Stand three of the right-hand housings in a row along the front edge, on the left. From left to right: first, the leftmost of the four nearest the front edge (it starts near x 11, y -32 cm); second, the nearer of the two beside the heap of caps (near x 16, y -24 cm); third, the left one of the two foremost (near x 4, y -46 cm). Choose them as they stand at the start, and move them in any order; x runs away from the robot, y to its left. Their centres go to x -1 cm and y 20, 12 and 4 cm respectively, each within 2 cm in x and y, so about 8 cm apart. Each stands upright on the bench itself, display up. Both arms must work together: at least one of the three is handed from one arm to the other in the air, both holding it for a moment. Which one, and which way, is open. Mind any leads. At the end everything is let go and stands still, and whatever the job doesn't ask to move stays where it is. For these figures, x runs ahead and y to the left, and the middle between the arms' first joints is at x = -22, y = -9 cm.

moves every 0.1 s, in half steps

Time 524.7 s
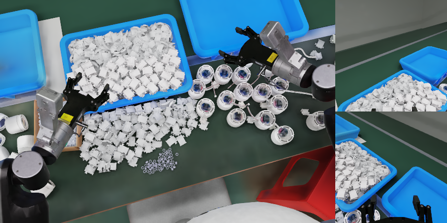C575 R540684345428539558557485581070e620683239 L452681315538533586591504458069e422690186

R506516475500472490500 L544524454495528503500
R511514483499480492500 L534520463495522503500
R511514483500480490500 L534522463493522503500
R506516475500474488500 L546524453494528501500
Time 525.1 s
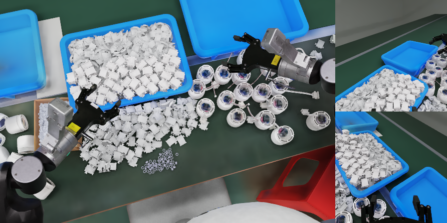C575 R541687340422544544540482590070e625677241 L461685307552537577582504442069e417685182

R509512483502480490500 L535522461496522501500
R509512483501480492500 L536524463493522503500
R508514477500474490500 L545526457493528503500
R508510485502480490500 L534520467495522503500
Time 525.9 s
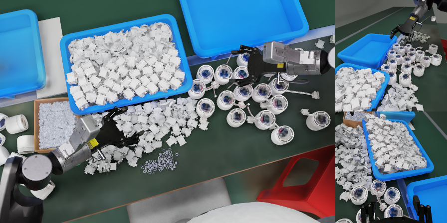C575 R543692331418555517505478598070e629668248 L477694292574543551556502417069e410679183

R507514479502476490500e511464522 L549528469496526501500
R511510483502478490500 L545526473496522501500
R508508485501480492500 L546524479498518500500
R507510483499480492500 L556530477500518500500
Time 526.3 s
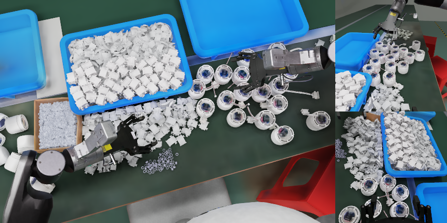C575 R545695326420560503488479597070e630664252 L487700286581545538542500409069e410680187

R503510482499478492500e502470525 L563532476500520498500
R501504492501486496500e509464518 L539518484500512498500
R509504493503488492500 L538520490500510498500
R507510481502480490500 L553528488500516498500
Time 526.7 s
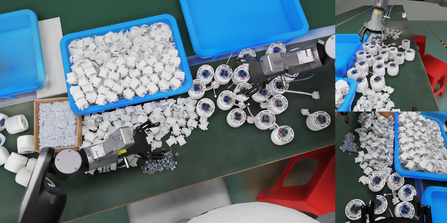C575 R546697322424564493474480594070e630659256 L497705283585544530533500405069e413683190

R506512477501476492500 L563532484501518496500
R506514477502472490500e503450531 L556528489501516496500
R510518473500468486500 L552526490500514498500
R516516478503468484500 L529514498500506500500
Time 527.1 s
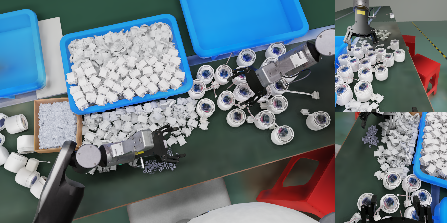C575 R547702315433570476452483586070e629650262 L507711280588542521523500403069e417687195

R514514478502466486500 L510504500
R513514480502466486500
R511512483504464485500
R507514483504464485500
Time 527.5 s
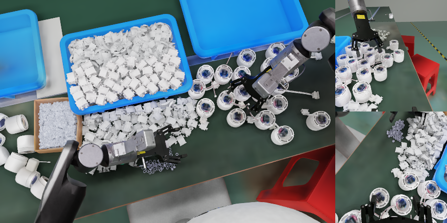C575 R549707309448576461430489571070e625637271 L508711280588542520523500403069e417687195

R507514483504466486500
R503506492501480492500
R503508494501482492500e470466526
R506514489502478490500e465466527
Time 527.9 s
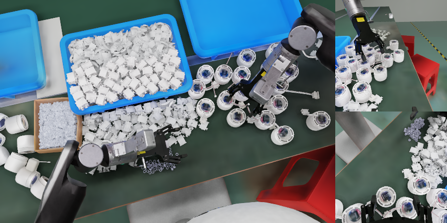C575 R551710306461579453418494557070e618629277 L508711280588542520523500403069e417687195

R502512488501478492500
R501504496501488496500
R501506496501490496500e475478514
R503510494501486494500e469474517
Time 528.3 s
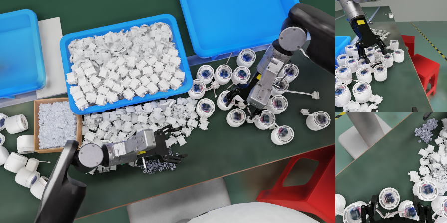C575 R551712304469581450412497548070e613625280 L508711280588542520523500403069e417687195

R503510494501484492500
R501510494499484494500
R503510492499486496500
R501506494500494498500
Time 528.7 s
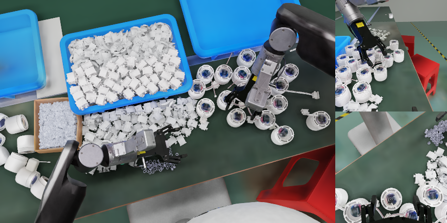C575 R551713303477582447408500540070e609623283 L508711280588542520523500403069e417687195

Re491488503
Re491488503
hold
hold
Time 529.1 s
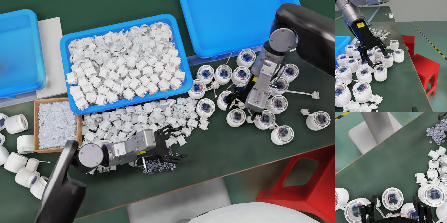C575 R552714303478582448408500540070e608622283 L508711280588542520523500403069e417687195

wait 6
R500506502
R502512502
R504516501
R506518501
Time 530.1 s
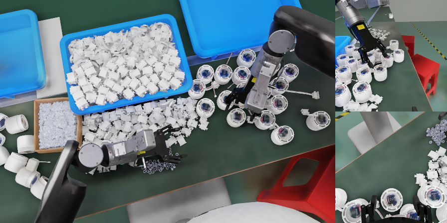C575 R551715303477582447408500539070e608623283 L508711280588542520523500403069e417687195

R506514503
R506514503
R504516501
R504518501
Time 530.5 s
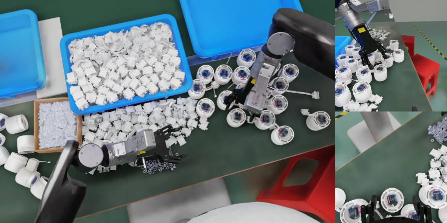C575 R552718303477582447408500539070e607624284 L508711280588542520523500403069e417687195

R504518501
R504516501
R506516501
R506518501
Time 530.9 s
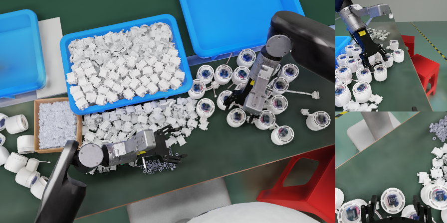C575 R552721303477582447408499539070e607625284 L508711280588542520523500403069e417687195

R504518501
R504518501
R504514501
R504514501
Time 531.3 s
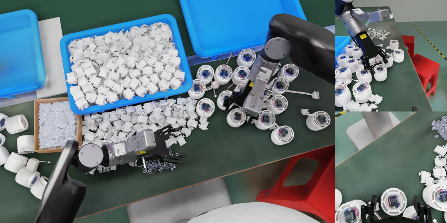C575 R552724303477582447408500539070e606627285 L508711280588542520523500403069e417687195

R502516500
R502516498
R503516496
R504518499
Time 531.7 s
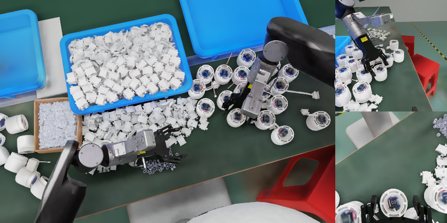C575 R552727303477582447408499539070e605628285 L508711280588542520523500403069e417687195

R504514499
R504506501
hold
hold
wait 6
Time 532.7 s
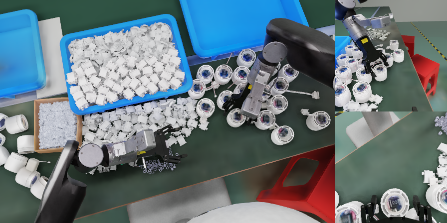C575 R552728303477582447408500539070e605629285 L508711280588542520523500403069e417687195

R500502500500500500460
R500502500500500500460
R498500500500500500460
R500500500500500500460
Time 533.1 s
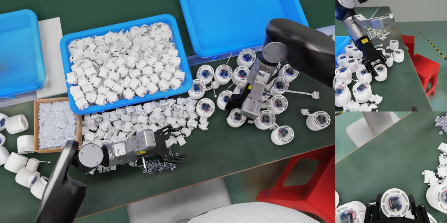C575 R552728303478582447408500539052e605629285 L508711280588542520523500403069e417687195

R500500500500500500460
R500500500500500500460
R500480498
R500462498
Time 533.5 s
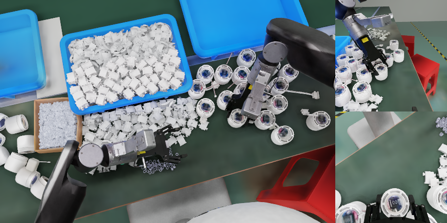C575 R553726302478582447408501539052e606627285 L508711280588542520523500403069e417687195

R498426498
R501400496
R481416491502514502490
R462442484502528502490
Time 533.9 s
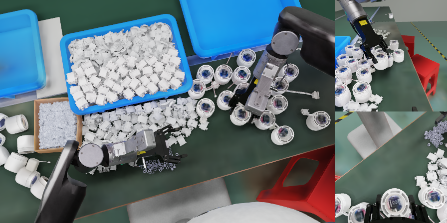C575 R550711300475582449411501546052e612620280 L508711280588542520523500403069e417687195

R455468475502534502490
R453486474502536502490
R454494470500536500490
R452494470500536500490
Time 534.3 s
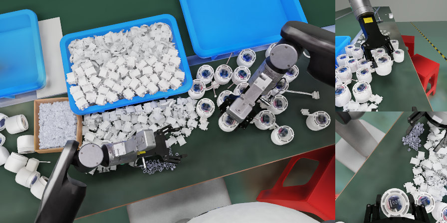C575 R540708295462582458427501568052e618618275 L508711280588542520523500403069e417687195

R450492470500536502490e535518473
R450494470500536502490e535526473
R450496470500536502490
R450494468498536502490
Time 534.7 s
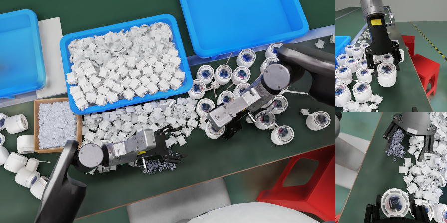C575 R531708291453583469446500584052e624621271 L508711280588542520523500403069e417687195

R471494479500520502490
R477494482500516502490
R472496485500522502490
R471496481500520502490
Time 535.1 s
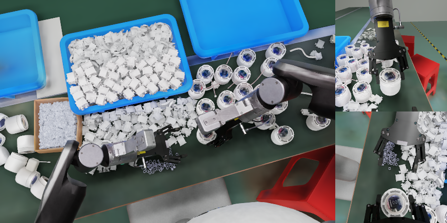C575 R524707287447582479463500593052e625622269 L508711280588542520523500403069e417687195

R480496487500514500490
R484496487500510500490
R485496490500510500490e505514497
R485496490498510502490e505514497
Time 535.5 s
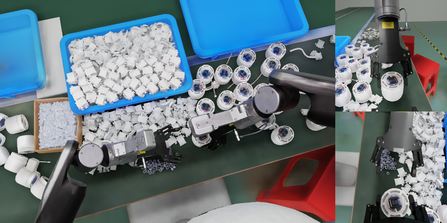C575 R521707285446582484471500596052e626623269 L508711280588542520523500403069e417687195

R485498490498510502490
R487500490500508500490
R485496490500508500490
R489496490
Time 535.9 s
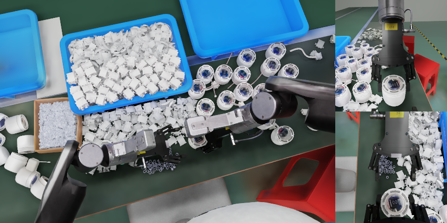C575 R519707283445582487477500597052e626624269 L508711280588542520523500403069e417687195

R495498495
hold
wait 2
L510504500
L520510501
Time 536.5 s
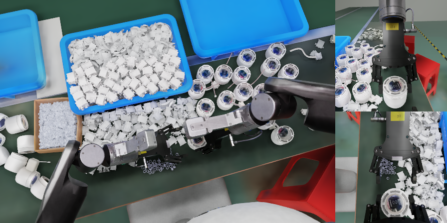C575 R518707283445582487477500597052e626624269 L509712281588542521523500403069e418688196

L530510503
L532508503
L528506502
L522504501
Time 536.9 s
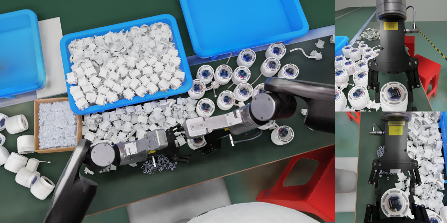C575 R518707283445582487477500597052e626624269 L514713281588542521523500403069e421690198

L516502503
L514502502
L514502504
L514500502
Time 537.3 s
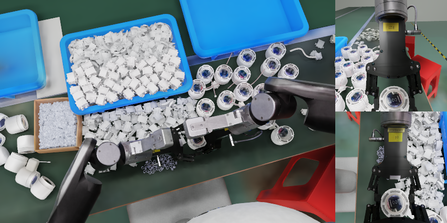C575 R518707283445582487477500597052e626624269 L518714282588542521523500403069e423691199

L514500502
L512500502
L508500501
hold
